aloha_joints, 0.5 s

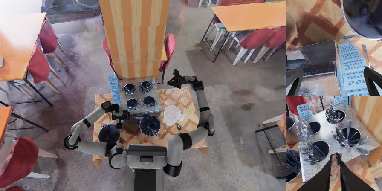R joints -44 49 -17 -89 32 27 -83, 550 -164 433, 8 86 -51, 99 -14 -8, 13. L joints 51 114 81 -133 13 -49 -82, 307 188 268, 1 1 -100, -2 100 1, 89. Camera -121 23 1398, 50 0 -87, 4 -100 2
[0.883, 1.996, 1.408, -2.326, 0.230, -0.851, -1.430, 0.99, -0.776, 0.847, -0.295, -1.555, 0.556, 0.466, -1.446, 0.15]

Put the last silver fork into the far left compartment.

[0.883, 1.996, 1.408, -2.326, 0.230, -0.851, -1.430, 1.00, -0.874, 0.792, -0.371, -1.519, 0.556, 0.505, -1.433, 0.00]
